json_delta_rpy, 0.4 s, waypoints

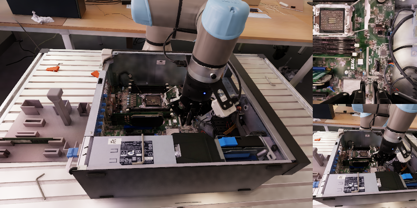R 452 50 77, 0 -3 -100, -2 100 -3, 15. Camera 767 -94 484, -68 10 -73, 7 99 7

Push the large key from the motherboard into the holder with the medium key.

{"arm": {"position": {"x": -36.7, "y": -2.0, "z": -30.2}}}
